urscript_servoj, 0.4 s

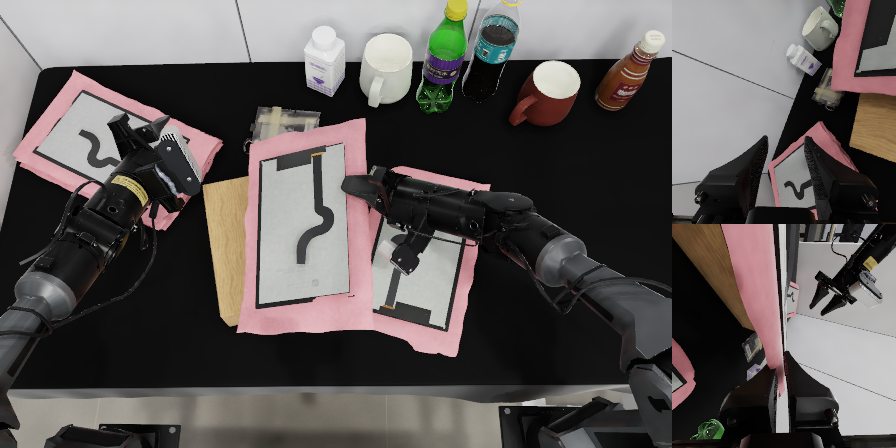R joints 23 89 -47 -73 -34 -48, 327 -31 178, 45 80 -39, 2 42 91, 5. L joints -11 78 -45 30 -5 35, 408 219 192, 87 -21 -45, -50 -34 -80, 45. Camera -11 -3 857, 39 0 -92, -4 -100 -1
servoj([0.4028, 1.5480, -0.8162, -1.2759, -0.5938, -0.8329]) # right
rq_move(241) # right
servoj([-0.1991, 1.3686, -0.7904, 0.5322, -0.0828, 0.6127]) # left
rq_move(140) # left

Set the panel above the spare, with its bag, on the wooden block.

servoj([0.5597, 1.8325, -1.0845, -1.2427, -0.5804, -0.8622]) # right
rq_move(255) # right
servoj([0.1602, 1.3083, -0.5679, 1.0540, -0.5510, 0.9041]) # left
rq_move(163) # left
